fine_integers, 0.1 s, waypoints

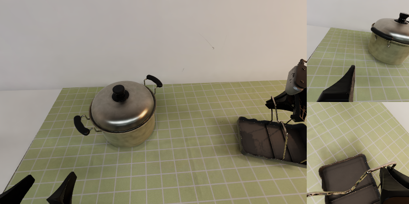R 378 -316 134, 42 39 -82, 81 -56 15, 3. L 175 288 144, 94 -5 -35, 0 -99 13, 100. Camera 93 41 489, 66 2 -75, -1 -100 -4
37762,-31621,13444,-25064,-13886,-8840,314,17461,28766,14421,24916,1113,17205,9980

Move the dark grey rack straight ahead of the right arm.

37503,-31269,11232,-24808,-13777,-8507,0,17462,28766,14424,24915,1114,17206,9980
